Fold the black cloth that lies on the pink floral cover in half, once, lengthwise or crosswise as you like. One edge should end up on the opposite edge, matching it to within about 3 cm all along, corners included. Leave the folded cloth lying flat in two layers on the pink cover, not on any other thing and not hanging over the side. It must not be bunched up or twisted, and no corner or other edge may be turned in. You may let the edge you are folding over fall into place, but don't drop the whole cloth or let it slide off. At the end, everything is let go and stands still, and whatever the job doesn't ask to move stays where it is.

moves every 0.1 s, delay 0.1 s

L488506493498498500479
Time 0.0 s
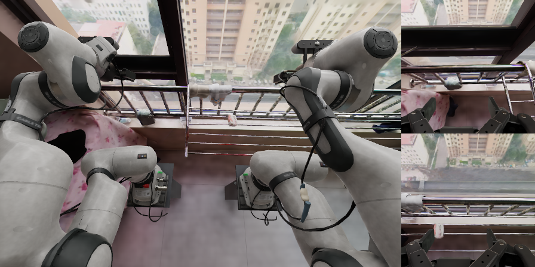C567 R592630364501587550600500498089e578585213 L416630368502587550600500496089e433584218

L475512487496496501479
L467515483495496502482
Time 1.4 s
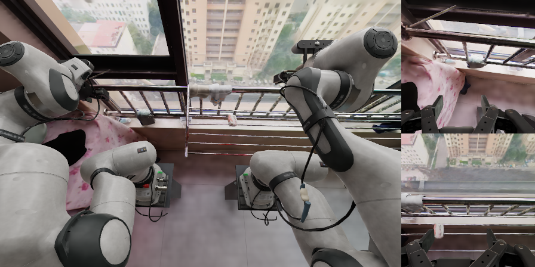C567 R592630364501587550600500498089e578585213 L382646349490595531599505514069e444580223

L480509491497498501500
L480508491497498501500
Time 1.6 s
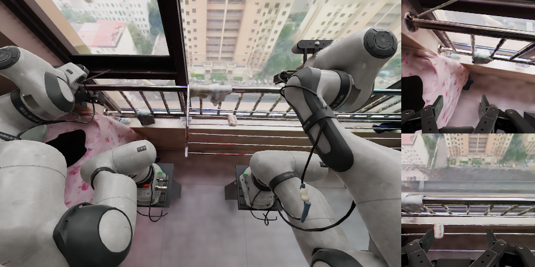C567 R592630364501587550600500498089e578585213 L377648346489595528599506515069e445579225

L475511488496497502500
L467514483496495502500
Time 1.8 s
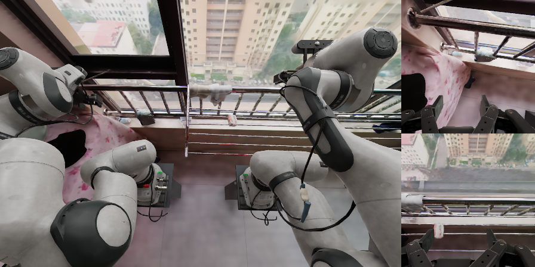C567 R592630364501587550600500498089e578585213 L372650344488596525598508518069e445577227

L480509490497497501500
L481509491497498501500
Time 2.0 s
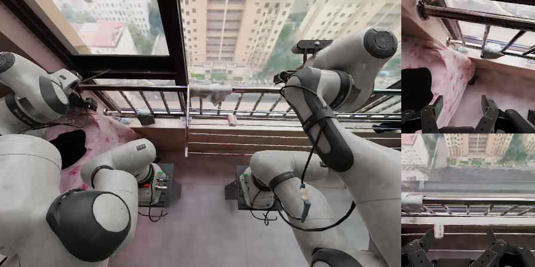C567 R592630364501587550600500498089e578585213 L367653341486596523598509520069e446575230

L475511488496497501500
L468515483495496501500
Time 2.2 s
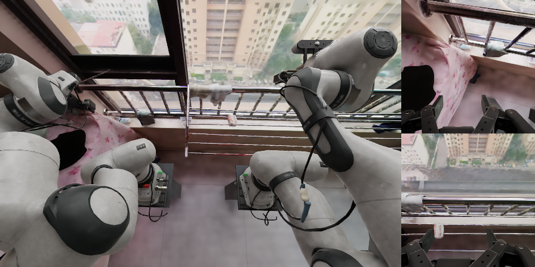C567 R592630364501587550600500498089e578585213 L365654339486597520597510521069e445573232

L479509490497498501500
L481508491497497501500
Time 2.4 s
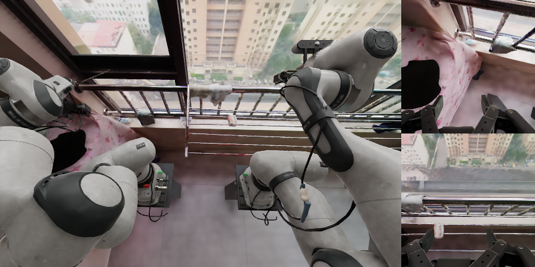C567 R592630364501587550600500498089e578585213 L358658336484597516596512524069e444570236

L476511487496496501500
L467515483495496502500e486486520
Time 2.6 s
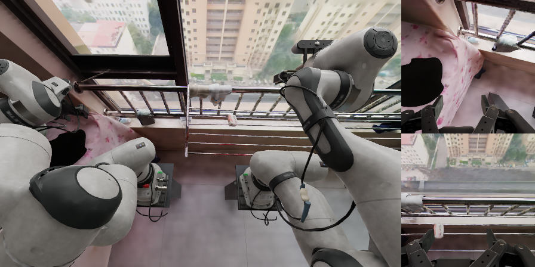C567 R592630364501587550600500498089e578585213 L353660333483598513596513527069e443567239

L478509491497498501500e488491512
L481508491497497501500
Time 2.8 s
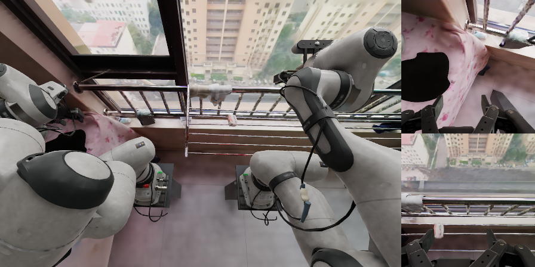C567 R592630364501587550600500498089e578585213 L348662330482598510595514528069e441565242

L476510487496496501500
L468515483495496502500
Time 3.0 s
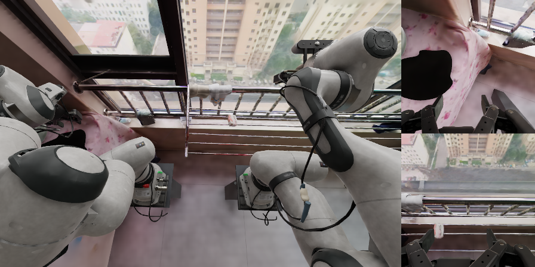C567 R592630364501587550600500498089e578585213 L345663329482598508594515530069e439564245

L479510491497498501500
L481508491497498501500
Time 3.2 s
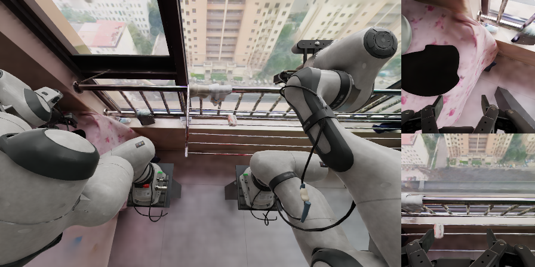C567 R592630364501587550600500498089e578585213 L338667325480598504593517532069e436561250

L476510487496497501500
L469514483495496501500
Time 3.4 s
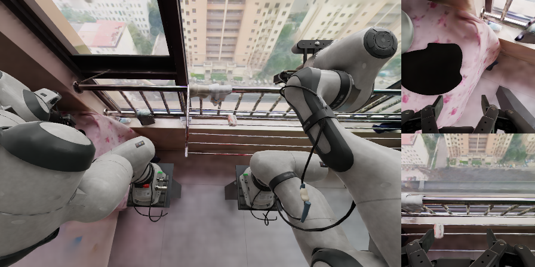C567 R592630364501587550600500498089e578585213 L334668322480598500592519534069e433560254

L479511491497497501500
L484506493498498501500
